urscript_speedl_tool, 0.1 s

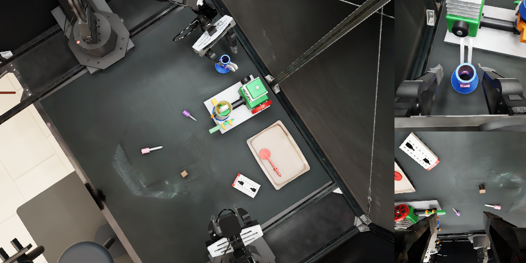R 78 863 -206, -22 82 53, -92 1 -40, 64. L 98 974 283, 46 75 -48, -73 1 -68, 52. Camera 1059, 0 100 4, 100 0 0

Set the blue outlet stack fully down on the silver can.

speedl(in_tool([0.000, 0.000, 0.000, 0.00, 0.00, 0.00]), a=5) # right
rq_move(11) # right
speedl(in_tool([-0.007, 0.001, 0.014, 0.01, -0.03, 0.04]), a=5) # left
rq_move(53) # left
